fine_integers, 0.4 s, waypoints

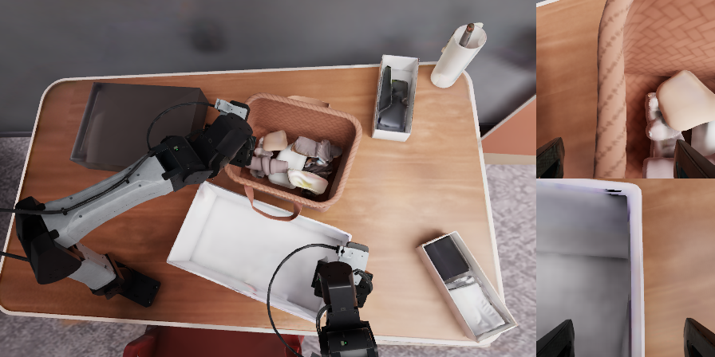R 249 -196 81, 54 14 -83, 14 -99 -7, 69. L 431 131 163, 61 13 -78, 9 -99 -10, 69. Camera 214 -144 868, 20 22 -95, 38 -91 -13
24886,-19582,8089,-29004,-1750,-8712,6881,43130,13105,16321,-28593,-751,-9794,6873

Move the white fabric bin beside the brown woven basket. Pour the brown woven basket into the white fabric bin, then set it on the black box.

24886,-19581,8088,-29002,-1753,-8709,6916,43372,13187,16293,-28762,-509,-9742,6826
